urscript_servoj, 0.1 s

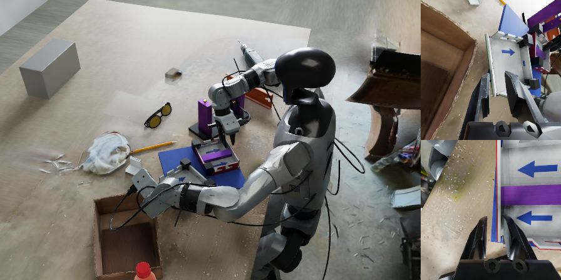R joints -74 -53 69 -3 15 9 83, 232 -84 79, -30 20 -93, 75 66 -10, 19. L joints -60 77 -47 29 -57 54 -71, 309 219 114, 24 -72 -65, -51 -66 55, 18. Camera -112 938 1047, 28 -70 -66, -93 -38 0
servoj([-1.2834, -0.9337, 1.2128, -0.0538, 0.2592, 0.1584, 1.4420]) # right
rq_move(195) # right
servoj([-1.0479, 1.3368, -0.8134, 0.5026, -0.9993, 0.9436, -1.2450]) # left
rq_move(199) # left

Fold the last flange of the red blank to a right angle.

servoj([-1.2938, -0.9294, 1.2019, -0.0503, 0.2615, 0.1611, 1.4386]) # right
rq_move(194) # right
rq_move(200) # left
